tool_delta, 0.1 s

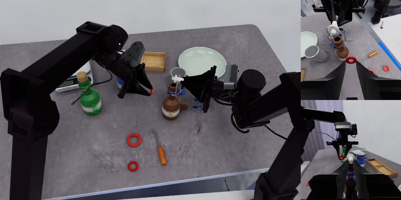R 101 527 471, -95 -6 29, 29 1 96, 13. L -10 557 461, 70 69 -19, -27 0 -96, 26. Camera 717, 0 80 60, 100 0 0

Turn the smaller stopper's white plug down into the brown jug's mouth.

R500500500500500500494 L532478502498527501493
